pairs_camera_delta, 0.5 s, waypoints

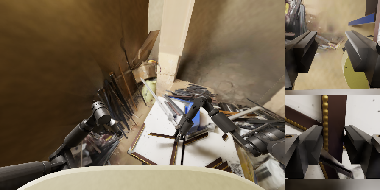R 263 328 715, -21 84 49, 0 -50 87, 28. L -197 295 698, 6 70 71, 91 26 -33, 37. Base. Camera 840, 1 -80 -60

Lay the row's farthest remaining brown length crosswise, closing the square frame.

R: position x=-26 y=-25 z=+38 rotation rx=+0.5 ry=+19.3 rz=+3.0 grip=-10 | L: position x=+0 y=+0 z=+0 rotation rx=-0.7 ry=+0.0 rz=+0.0 grip=+1 | base forward=+0 left=+0 turn_left=+0.0
